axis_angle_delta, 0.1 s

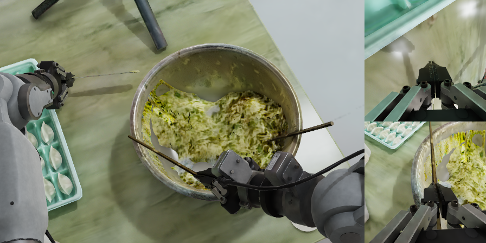R 405 -50 139, 53 50 -69, 69 -72 1, 6. L 711 134 39, 51 -35 -79, 81 -12 58, 1. Camera 114 59 1065, 39 -11 -91, -26 -97 0

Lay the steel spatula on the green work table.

right position: 0.1 0.8 -1.0; rotation: 0.90 -0.26 -0.35 1.6; gripper: 0.0
left position: -0.1 0.0 -2.4; rotation: 0.62 0.64 -0.44 0.4; gripper: 0.0
